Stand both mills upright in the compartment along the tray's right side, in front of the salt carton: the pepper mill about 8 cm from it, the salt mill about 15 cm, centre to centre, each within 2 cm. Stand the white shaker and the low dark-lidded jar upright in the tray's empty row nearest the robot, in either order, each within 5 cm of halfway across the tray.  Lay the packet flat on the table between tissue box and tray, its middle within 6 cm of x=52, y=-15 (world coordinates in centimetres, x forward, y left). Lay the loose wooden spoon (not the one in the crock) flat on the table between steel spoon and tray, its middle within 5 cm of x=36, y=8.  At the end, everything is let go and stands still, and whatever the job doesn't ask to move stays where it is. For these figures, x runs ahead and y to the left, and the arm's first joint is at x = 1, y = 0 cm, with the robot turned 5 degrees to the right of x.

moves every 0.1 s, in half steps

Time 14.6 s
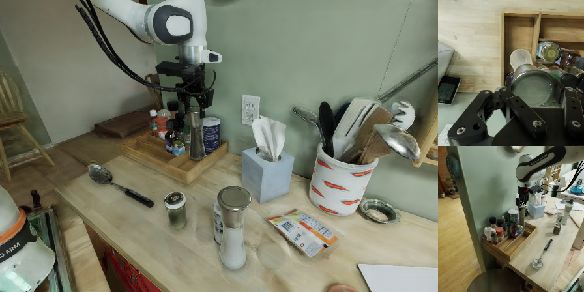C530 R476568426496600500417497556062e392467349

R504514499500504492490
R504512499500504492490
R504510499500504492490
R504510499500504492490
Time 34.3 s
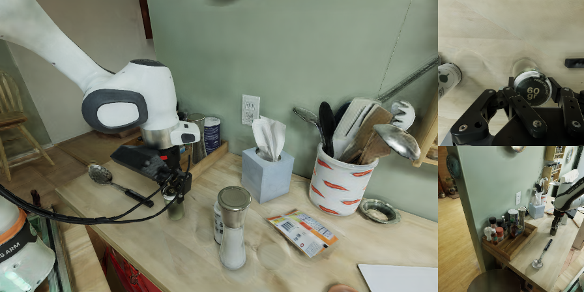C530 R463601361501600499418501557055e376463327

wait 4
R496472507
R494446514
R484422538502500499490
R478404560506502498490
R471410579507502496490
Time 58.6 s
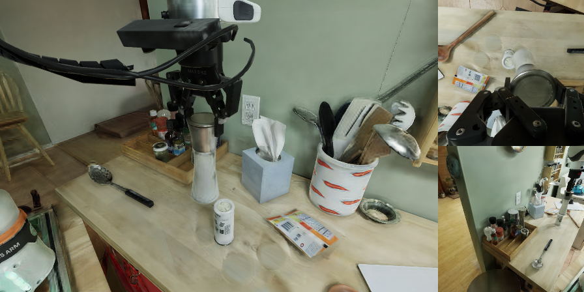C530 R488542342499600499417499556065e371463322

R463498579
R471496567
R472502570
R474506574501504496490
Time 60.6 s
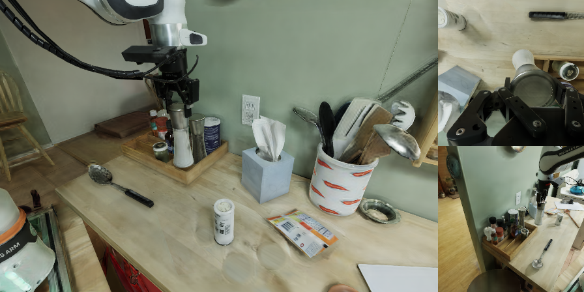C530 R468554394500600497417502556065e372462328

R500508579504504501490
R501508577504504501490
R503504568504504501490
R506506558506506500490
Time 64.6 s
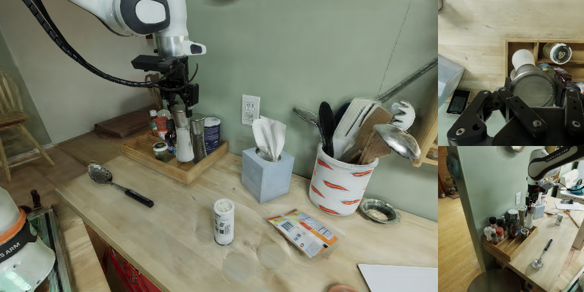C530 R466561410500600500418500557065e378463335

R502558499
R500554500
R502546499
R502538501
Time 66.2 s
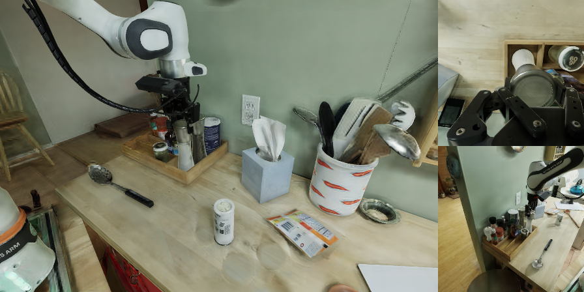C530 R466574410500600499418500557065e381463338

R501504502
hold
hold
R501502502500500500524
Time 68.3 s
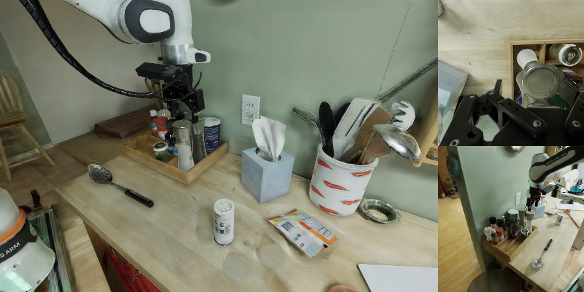C530 R470564405499600499422500563088e379463335

R523454408499526498500
R523468406499530498500
R524478404499534498500
R522484402498534501500
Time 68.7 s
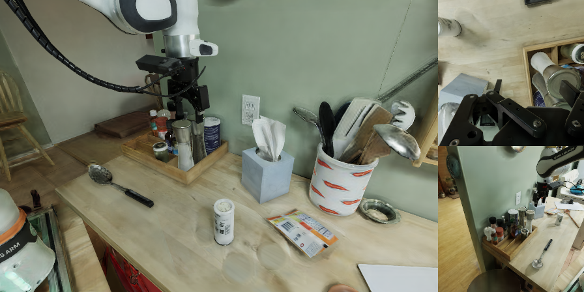C530 R475559395500600500431500572088e377463332

R521494398498536501500
R521502398498538501500
R517506408499536498500
R518514410499536498500
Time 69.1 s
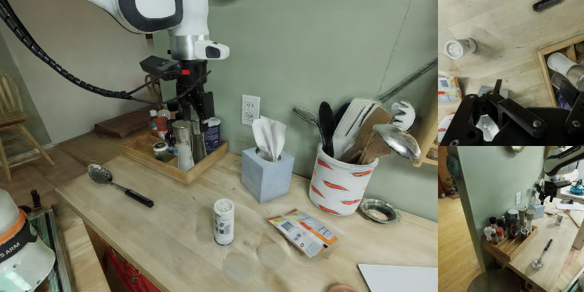C530 R480559380499600499447500585088e376462330

R520518409499538498500
R520518417499534496500
R526526418501536496500
R531534418501536496500
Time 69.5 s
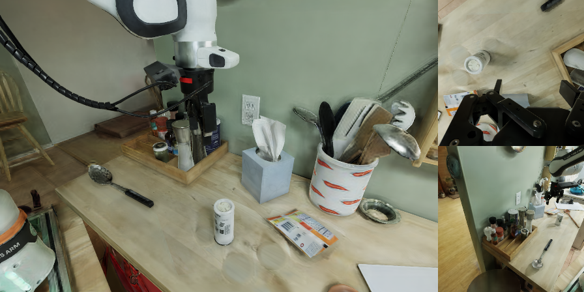C530 R484561367498600499462500593088e377462329

R532538422501536496500
R535546419499534496500
R537550421499534496500
R539552420499532496500
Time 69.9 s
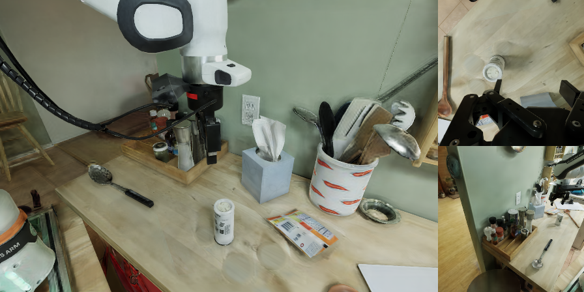C530 R489567356498600500479500598088e379463329

R529540442499524496500
R526542445499520498500
R524540452499518498500
R524540452499516498500
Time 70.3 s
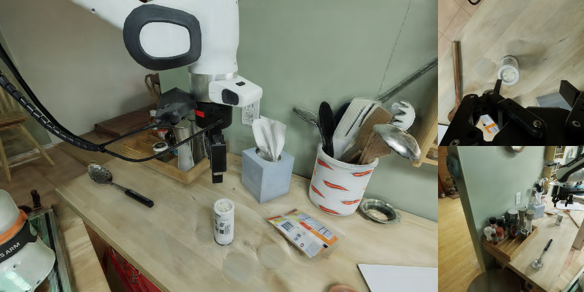C530 R493572348498600499489501599088e384463330

R525538455501516498500
R521532465501512496500
R518530474501510498500
R512526484501506498500
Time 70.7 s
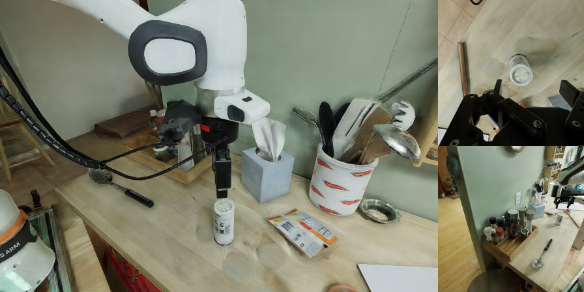C530 R495577342498600498493502600088e387464331

R509524489503506497500
R509522489503504497500
R507522490
R507522490
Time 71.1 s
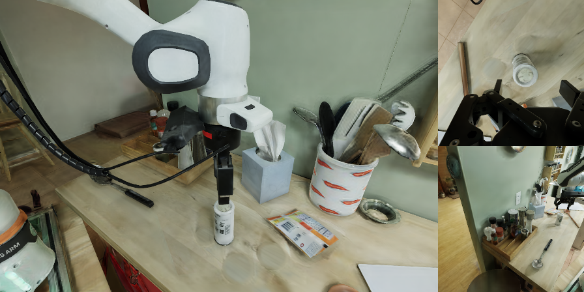C530 R496580341498600498495502600088e389464332

R505522490
R504516493
R502512493
R501508496
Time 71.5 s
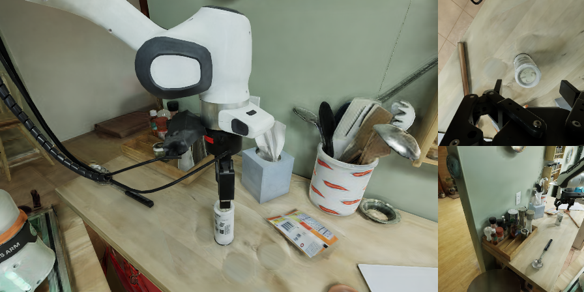C530 R497582340498600497495503600088e391464332

R501504496
R501504498
R501504498
R499504496
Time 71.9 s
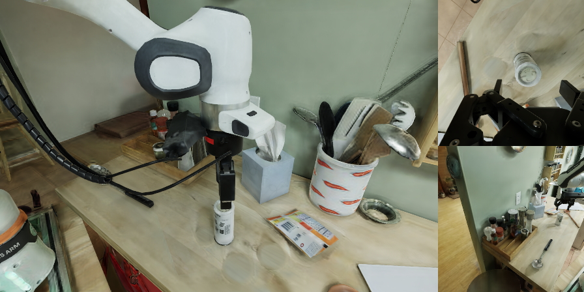C530 R497582340499600498496502600088e391464332

R498504499
R496502499
hold
R497498503
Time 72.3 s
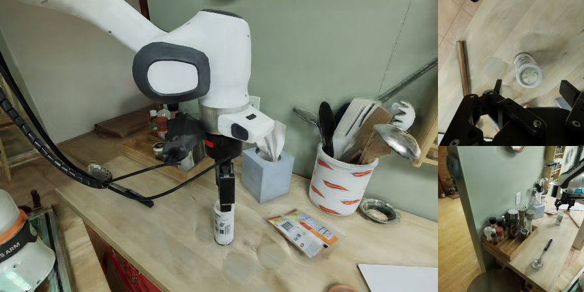C530 R497583339499600499495501600088e391464332

R499496502
R499496502
R499496502
R499496502
R499496502
R499498502
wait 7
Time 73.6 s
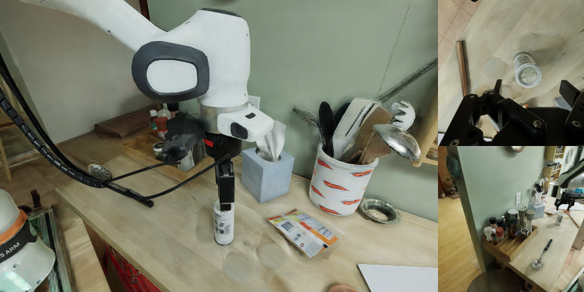C530 R497582340499600499495501600088e390464332

R501514502500500500489
R503530503500500500489
R503542503500500500491
R506548500
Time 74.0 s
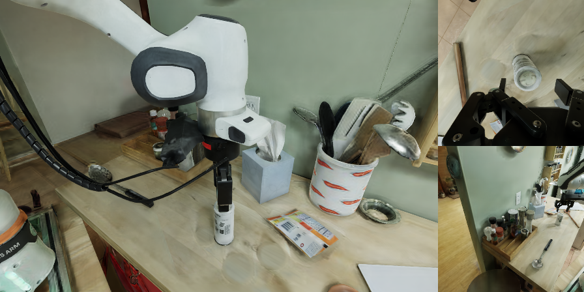C530 R496585340499600500495500600077e391464332

R510548499
R512540497
R512534499
R512530499
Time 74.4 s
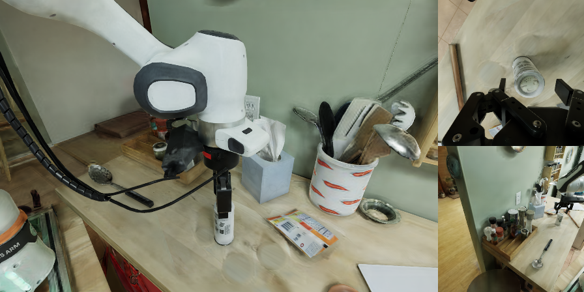C530 R496589340499600500496500600077e393465333

R512528499
R510530499
R510530497
R510526497
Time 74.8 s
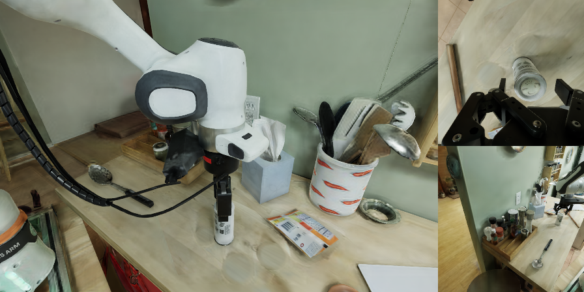C530 R496592340499600500496500600077e395465334

R512520497
R512516499
R512512499
R512512499
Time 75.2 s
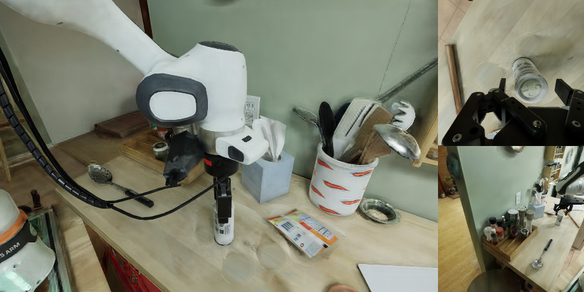C530 R496593340499600500495500600077e395466334

R510510499
R510510497
R508508498
R508504500
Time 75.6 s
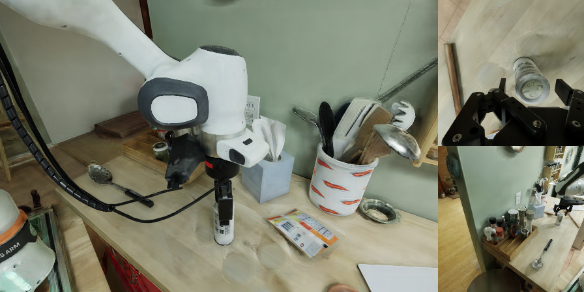C530 R497594340499600500495500600077e396466334

R506500500
R506496500
R502496499
hold
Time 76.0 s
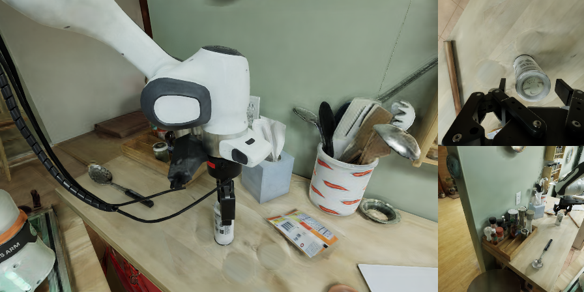C530 R498594340500600499495501600077e397466335

hold
R496500499
R496500499
R496500499
R496500499
R496500499
R496500499
R496500499
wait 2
R498498501500500500460
R498498501500500500460
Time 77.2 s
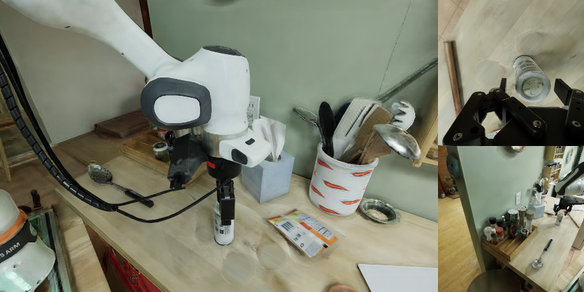C530 R498594340499600499495501600071e397466335

R498498501500500500460
R498498501500500500460
R500498500500500500460
R500498500500500500460
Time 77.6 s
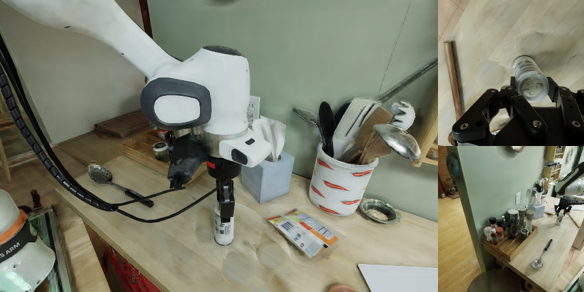C530 R498594340499600499495501600050e397466335

R500498500500500500460
R500498500500500500460
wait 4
R492474507
R485450515
